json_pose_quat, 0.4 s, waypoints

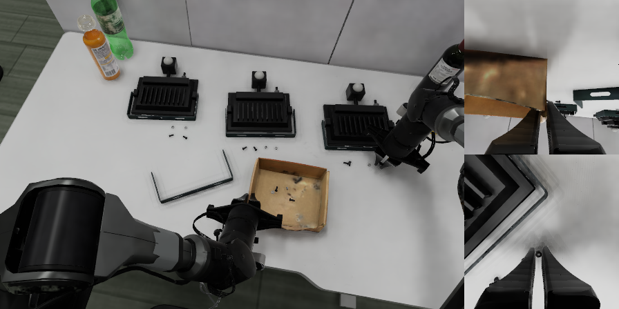R 404 -312 22, -1 -1 -100, -56 -83 1, 6. L 240 -20 50, 73 -4 -68, -2 100 -8, 6. Camera 13 -28 705, 45 9 -89, 19 -98 0
{"right": {"position": [0.404, -0.312, 0.022], "rotation": [0.006, 0.955, -0.295, -0.002], "gripper": 0.006}, "left": {"position": [0.240, -0.020, 0.050], "rotation": [0.397, -0.024, 0.917, -0.035], "gripper": 0.006}}

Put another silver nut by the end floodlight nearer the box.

{"right": {"position": [0.406, -0.314, 0.016], "rotation": [0.005, 0.954, -0.299, 0.000], "gripper": 0.001}, "left": {"gripper": 0.003}}
